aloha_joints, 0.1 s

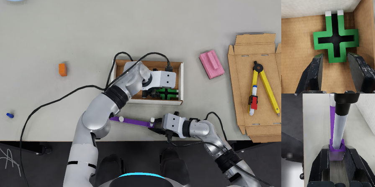R joints -12 -43 36 -8 22 6 47, 226 -26 19, 14 88 -45, 99 -15 1, 18. L joints -79 10 -74 55 -24 25 -64, 340 -45 30, -3 -43 -90, -100 8 0, 33. Camera 60 6 938, 28 1 -96, 3 -100 0
[-1.371, 0.177, -1.287, 0.960, -0.423, 0.434, -1.110, 0.39, -0.210, -0.757, 0.628, -0.131, 0.389, 0.107, 0.820, 0.22]

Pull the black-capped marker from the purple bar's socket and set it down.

[-1.439, 0.252, -1.261, 0.818, -0.464, 0.548, -1.153, 0.39, -0.210, -0.757, 0.628, -0.131, 0.389, 0.107, 0.820, 0.00]
